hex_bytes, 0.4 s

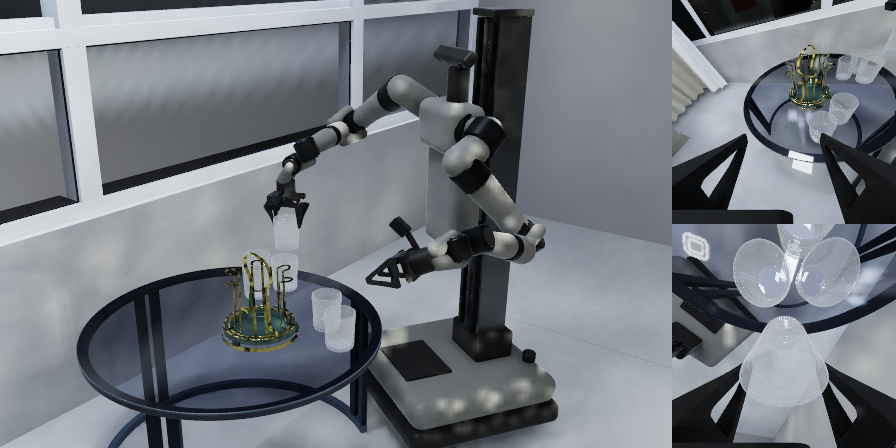R -148 733 2016, 1 100 -2, -94 2 34, 77. L 91 655 1458, -89 41 22, 32 21 92, 89. Camera 901, 0 34 94, 100 0 0

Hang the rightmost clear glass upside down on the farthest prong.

94C696604A24AFD7D09C69809F09A25909F0570018
